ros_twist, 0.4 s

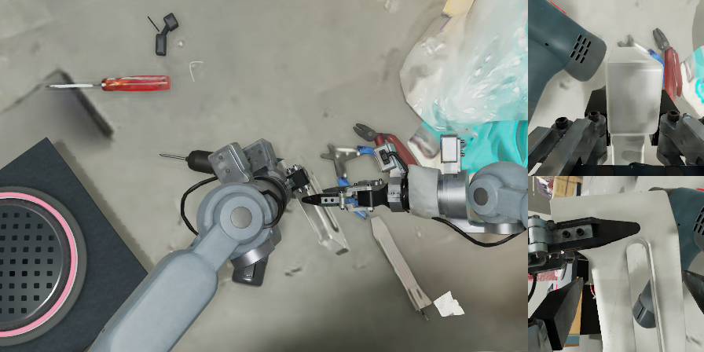R 358 -71 153, 31 88 -36, 20 -43 -88, 83. L 395 -58 159, 29 -42 -86, 11 -88 46, 22. Camera 141 76 1336, 22 -7 -97, -28 -96 0

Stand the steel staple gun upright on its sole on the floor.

right_twist: {linear: {x: 0.001, y: -0.001, z: 0.002}, angular: {x: 0.00, y: 0.00, z: 0.00}}
right_gripper: {position: 0.084}
left_twist: {linear: {x: 0.000, y: 0.002, z: -0.001}, angular: {x: 0.01, y: 0.00, z: 0.00}}
left_gripper: {position: 0.000}
